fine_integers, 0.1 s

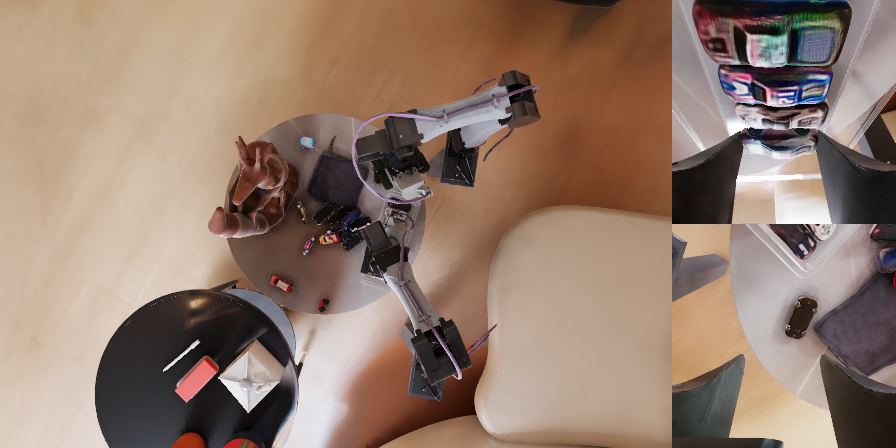R 195 -201 137, -19 28 -94, 84 55 0, 70. L 177 90 19, -4 2 -100, -99 11 4, 64. Camera 300 26 1290, 2 -4 -100, -99 -16 -1
19511,-20076,13709,-13422,-24844,-2338,6988,17709,9021,1918,20837,-23315,-647,6401

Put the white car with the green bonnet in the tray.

19517,-20063,13711,-13404,-24860,-2352,7034,17668,9024,1894,20866,-23271,-651,2395
